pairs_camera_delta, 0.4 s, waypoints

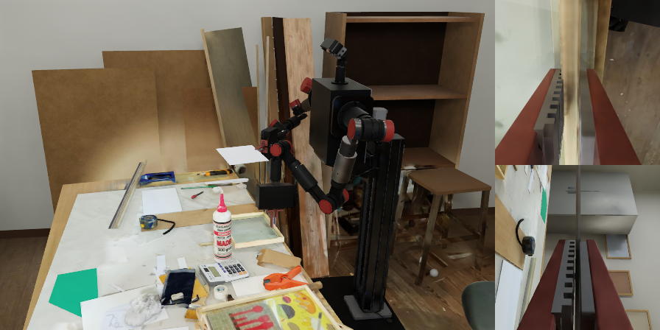R 48 -70 2051, -50 30 -81, 0 -94 -35, 2. L 101 230 1744, -3 98 21, 96 -3 28, 6. Camera 849, 0 -94 -34

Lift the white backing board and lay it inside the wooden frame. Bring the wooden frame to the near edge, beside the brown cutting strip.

R: grip=-2 | L: position x=-1 y=+5 z=+3 rotation rx=+0.0 ry=+0.1 rz=+0.3 grip=-6
